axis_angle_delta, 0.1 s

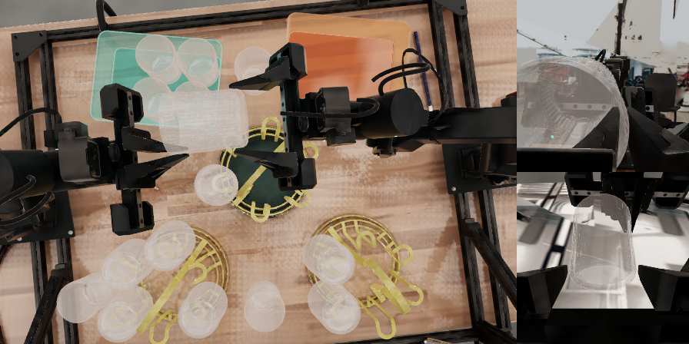R 87 18 351, 3 91 42, -100 4 1, 78. L 54 99 346, 0 -97 26, -100 0 1, 4. Camera 0 9 799, 4 -1 -100, -11 -99 1

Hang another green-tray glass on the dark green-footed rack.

right position: 0.0 0.3 0.1; rotation: 0.75 -0.04 -0.66 0.6; gripper: 7.7
left position: 0.0 0.0 0.0; gripper: 0.0
